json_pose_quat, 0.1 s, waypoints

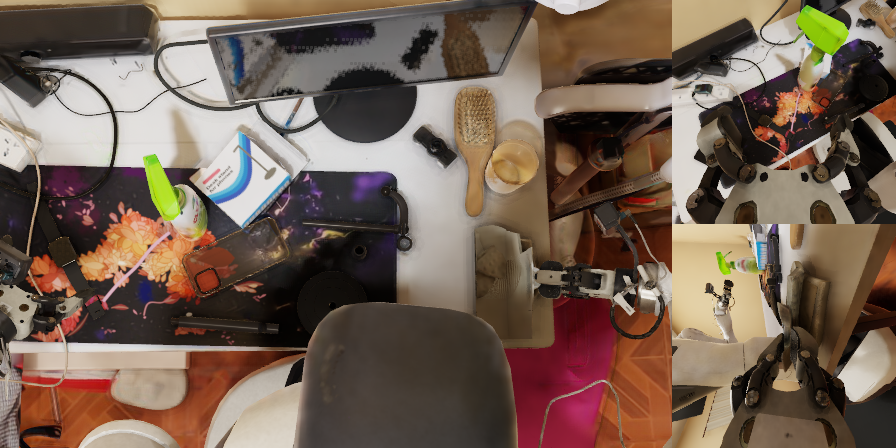R 311 -273 51, 8 95 -30, 2 -30 -95, 8. L 255 438 235, 74 -34 -58, -41 -91 1, 120. Camera 133 38 1473, 17 1 -99, 7 -100 0
{"right": {"position": [0.311, -0.273, 0.051], "rotation": [0.590, -0.806, 0.015, -0.040], "gripper": 0.008}, "left": {"position": [0.255, 0.438, 0.235], "rotation": [0.103, 0.869, -0.184, 0.448], "gripper": 0.120}}

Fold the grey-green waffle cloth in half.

{"right": {"position": [0.311, -0.274, 0.050], "rotation": [0.588, -0.808, 0.015, -0.039], "gripper": 0.000}}
